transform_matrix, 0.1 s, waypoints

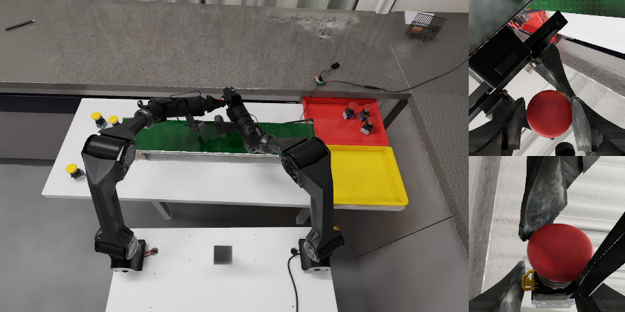R 503 -17 194, 91 42 1, -7 13 99, 39. L 462 13 194, 38 -86 -34, 52 51 -69, 37. Camera -153 -37 896, 50 0 -87, -1 -100 0
right matrix: -0.417 -0.069 0.906 0.503 0.898 0.125 0.422 -0.017 -0.142 0.990 0.010 0.194; gripper: 0.039
left matrix: -0.763 0.522 0.382 0.462 -0.082 0.508 -0.858 0.013 -0.642 -0.685 -0.344 0.194; gripper: 0.037

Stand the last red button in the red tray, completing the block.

right matrix: -0.419 -0.075 0.905 0.504 0.897 0.118 0.425 -0.018 -0.139 0.990 0.018 0.199; gripper: 0.012
left matrix: -0.764 0.527 0.373 0.462 -0.070 0.506 -0.860 0.013 -0.641 -0.683 -0.350 0.194; gripper: 0.050
